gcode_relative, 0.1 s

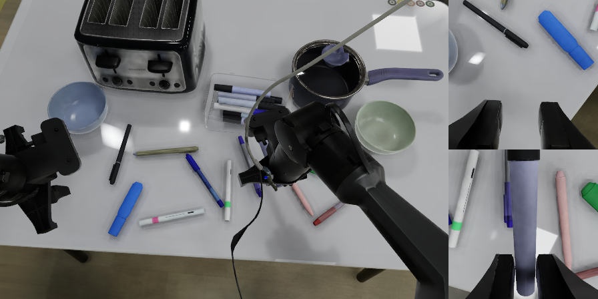R 323 -106 120, 8 3 -100, 32 -95 0, 15. L 284 265 184, 31 -3 -95, -87 -40 -27, 26. Camera 111 -14 692, 42 1 -91, 3 -100 0

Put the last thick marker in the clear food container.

T1 G91 G1 X10.5 Y-0.1 Z0.6 A-0.5 B-0.8 C3.8 S0.0
T2 G91 G1 X0.0 Y0.0 Z0.0 A0.0 B0.0 C0.0 S26.2
